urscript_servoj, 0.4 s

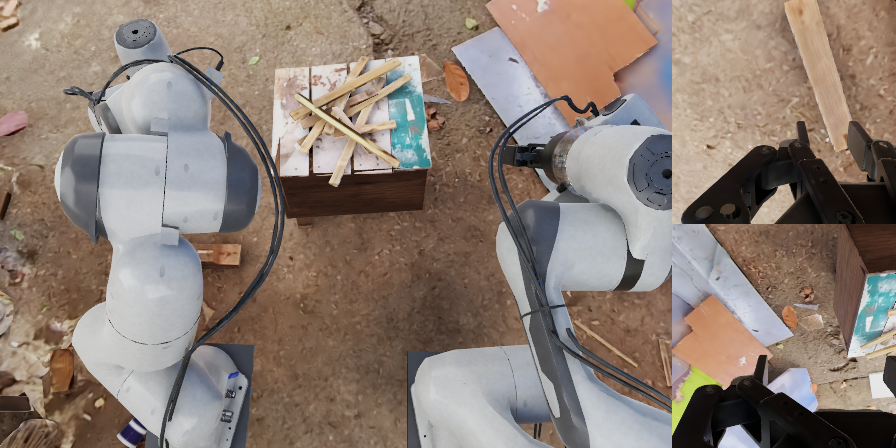R joints 6 -66 -15 -160 -16 124 1, 345 -320 638, 48 -1 -88, 1 100 0, 88. L joints -38 28 46 -127 -28 147 -44, 544 364 311, 2 8 -100, -94 33 1, 36. Camera -37 -22 1402, 32 2 -95, 4 -100 -1
servoj([0.1113, -1.1453, -0.2677, -2.7911, -0.2748, 2.1655, 0.0188]) # right
rq_move(0) # right
servoj([-0.6579, 0.4819, 0.8046, -2.2209, -0.4951, 2.5571, -0.7605]) # left
rq_move(150) # left

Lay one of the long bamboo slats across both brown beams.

rq_move(1) # right
servoj([-0.9543, 0.1265, 0.9918, -2.2228, -0.0679, 2.3490, -0.9433]) # left
